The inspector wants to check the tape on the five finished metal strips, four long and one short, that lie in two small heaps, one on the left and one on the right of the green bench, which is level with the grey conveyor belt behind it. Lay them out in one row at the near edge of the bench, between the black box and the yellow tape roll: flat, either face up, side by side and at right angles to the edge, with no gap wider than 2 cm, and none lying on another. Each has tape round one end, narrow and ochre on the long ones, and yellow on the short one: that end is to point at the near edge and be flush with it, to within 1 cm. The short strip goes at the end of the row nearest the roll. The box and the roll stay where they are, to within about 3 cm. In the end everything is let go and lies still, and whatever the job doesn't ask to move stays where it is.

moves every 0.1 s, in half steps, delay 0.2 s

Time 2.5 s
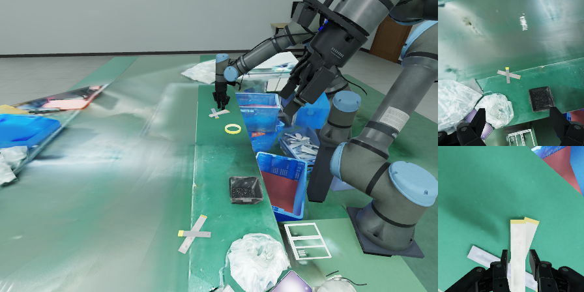C534 R502655585500600499567500426034 L532552363450586507514501599087

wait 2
R502506500
R502514500
R502522498
R502524498502500500500
R502518498
R502512500
R502504500
hold
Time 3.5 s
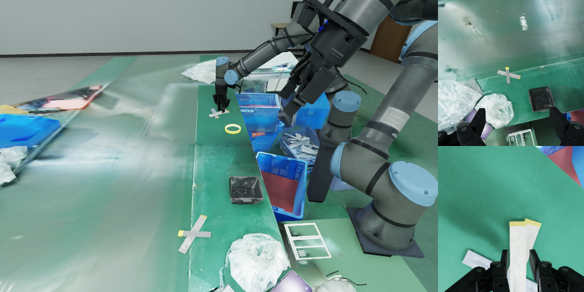C534 R502659585500600500567500426034 L532552363450586507514501599087

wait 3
R500502500
hold
R500504500
R500506500
R500506500
R500506500
R500506500
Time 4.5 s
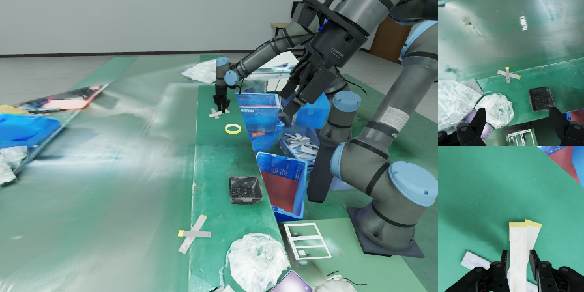C534 R502660585500600500567500426034 L532552363450586507514501599087

R500508500
R500508500
R500506500
R500500500
hold
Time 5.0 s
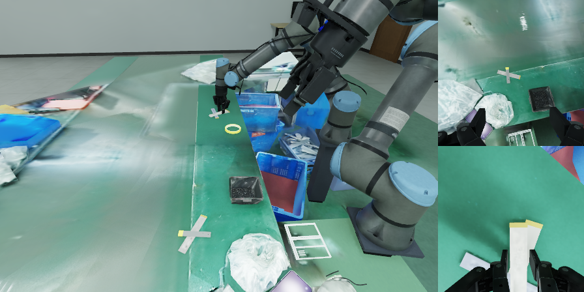C534 R502660585500600500567500426034 L532552363450586507514501599087

R500498500
R500496500
hold
R500498500500500500480
R498498500500500500480
R498498500500500500481
R500496500500500500490
R498496500500500502491
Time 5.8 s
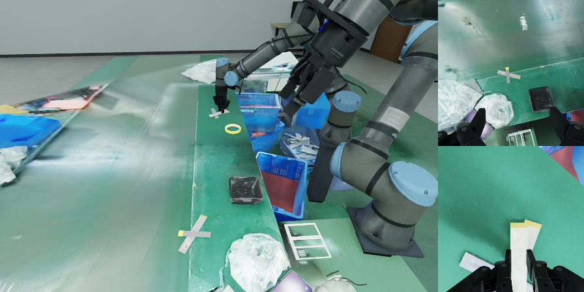C534 R503660585500600500567500426024 L532552363450586507514501599087

R500498500500500500491
hold
hold
hold
hold
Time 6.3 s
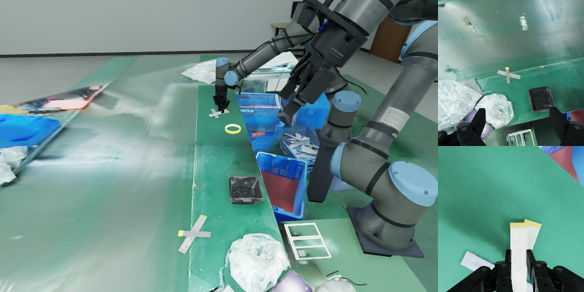C534 R502660585500600500567500426024 L532552363450586507514501599087

R500494500 L494512500500500498460
R500486500 L486522498500500496460
R502472486 L468552499498498490460
R505462472500504502490 L456572497498496486460
R512458436500510500490 L442606498497496480473
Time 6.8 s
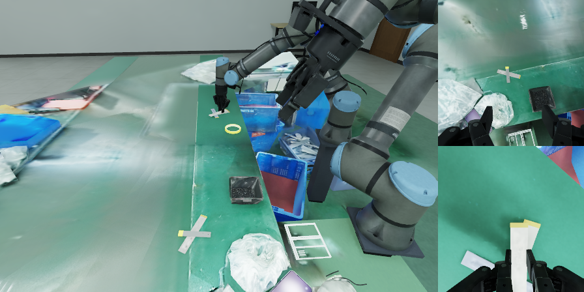C534 R502658585500600500567500426023 L530555363452587506514501599056

R519460411500514500490 L438622496499496478482
R526468377500518500490 L432642496497496476492
R532474363500522500490 L432650496497496476500
R533486345500524500490 L432658496497496476500
R533492339500526500490 L432660496499496476500
